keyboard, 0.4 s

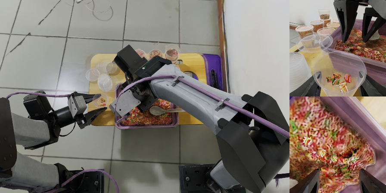R -19 651 199, -20 98 5, -67 -17 73, 48. L -137 651 184, 89 15 44, 44 -1 -90, 44. Camera 727, 2 95 30, 100 -2 0

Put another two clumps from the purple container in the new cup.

R> d1 f5 s1 L> x2
